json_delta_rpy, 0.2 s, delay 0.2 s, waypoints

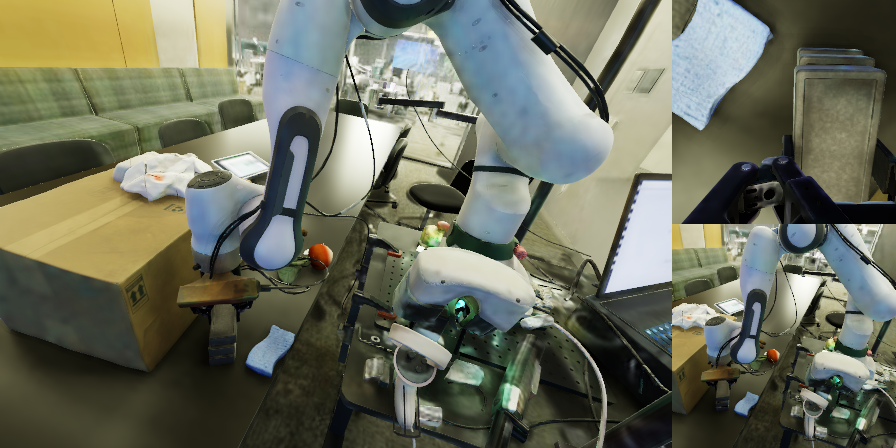R 483 206 77, -1 0 -100, 85 52 -1, 53. Camera 202 564 623, 16 -84 -52, -95 -27 16

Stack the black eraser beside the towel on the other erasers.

{"arm": {"position": {"x": 2.9, "y": 1.2, "z": 1.6}, "rotation": {"roll": 0.1, "pitch": -0.3, "yaw": 0.0}, "grip": 0.15}}
